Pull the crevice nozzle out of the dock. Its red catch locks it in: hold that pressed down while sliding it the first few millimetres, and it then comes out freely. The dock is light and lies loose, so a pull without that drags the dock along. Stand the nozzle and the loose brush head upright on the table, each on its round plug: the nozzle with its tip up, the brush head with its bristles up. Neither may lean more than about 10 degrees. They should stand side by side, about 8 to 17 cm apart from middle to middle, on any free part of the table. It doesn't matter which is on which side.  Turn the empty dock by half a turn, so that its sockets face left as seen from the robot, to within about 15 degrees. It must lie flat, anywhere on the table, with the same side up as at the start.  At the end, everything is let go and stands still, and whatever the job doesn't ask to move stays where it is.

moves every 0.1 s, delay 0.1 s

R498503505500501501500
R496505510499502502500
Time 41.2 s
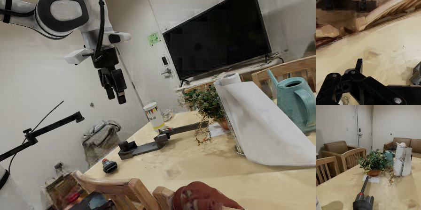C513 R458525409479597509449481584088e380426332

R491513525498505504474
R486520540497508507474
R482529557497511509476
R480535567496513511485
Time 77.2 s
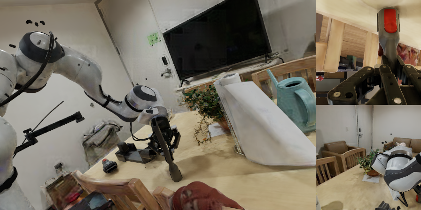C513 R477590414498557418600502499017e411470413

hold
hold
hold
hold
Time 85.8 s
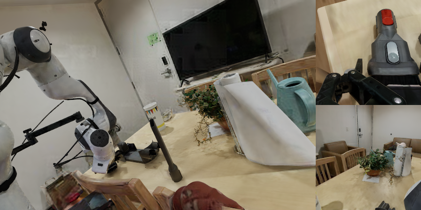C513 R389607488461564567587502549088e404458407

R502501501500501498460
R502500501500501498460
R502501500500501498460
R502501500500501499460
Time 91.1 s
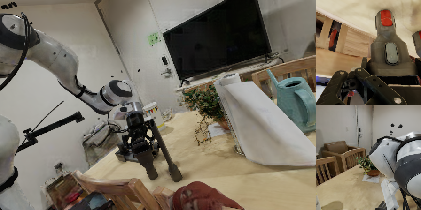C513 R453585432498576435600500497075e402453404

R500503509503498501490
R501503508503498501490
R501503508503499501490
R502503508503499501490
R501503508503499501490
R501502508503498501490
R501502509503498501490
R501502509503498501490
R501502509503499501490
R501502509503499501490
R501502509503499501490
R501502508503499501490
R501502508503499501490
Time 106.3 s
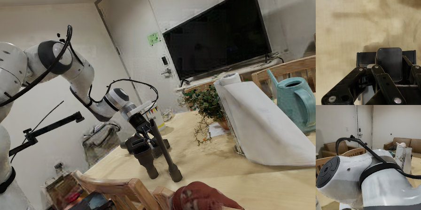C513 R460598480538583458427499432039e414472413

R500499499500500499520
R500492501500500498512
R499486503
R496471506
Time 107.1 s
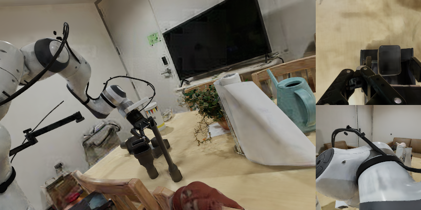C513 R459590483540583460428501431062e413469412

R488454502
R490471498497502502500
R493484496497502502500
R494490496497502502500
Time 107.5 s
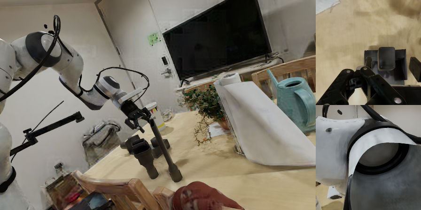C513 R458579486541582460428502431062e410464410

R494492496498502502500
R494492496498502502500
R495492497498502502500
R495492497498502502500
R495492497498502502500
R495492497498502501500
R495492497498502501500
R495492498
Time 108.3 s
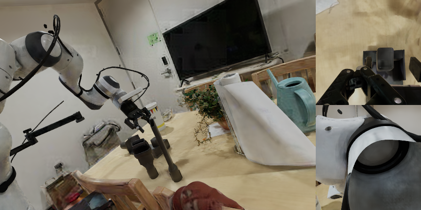C513 R458579485540582459428501431062e410464410

R495492498
R495492498
R496493499
R497494499
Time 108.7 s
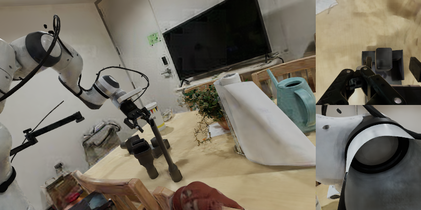C513 R457578485540582459427501431062e410464410

R498495499
R498495499
R498495499
R498495499
R498495499
R498495499
R499497499
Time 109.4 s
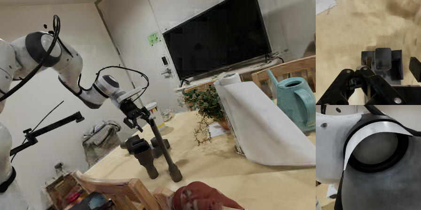C513 R457577485539582458427500432062e410464410

R499498499
hold
hold
hold
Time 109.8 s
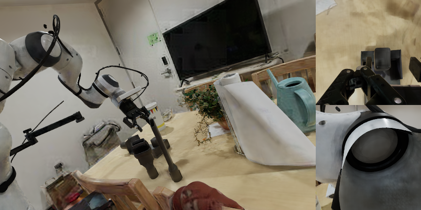C513 R456577485539582458427500432062e410464410

hold
hold
hold
hold
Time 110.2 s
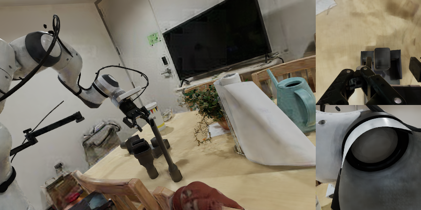C513 R456577485539582458427500432062e410464410

hold
hold
hold
hold
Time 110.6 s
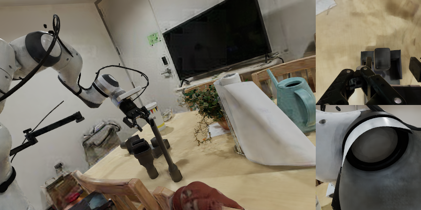C513 R456577485539582458427500432062e410464409

hold
hold
hold
hold
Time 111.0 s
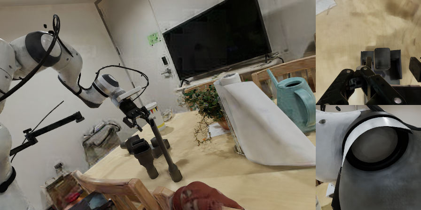C513 R456577485539582458427500432062e410464409

done
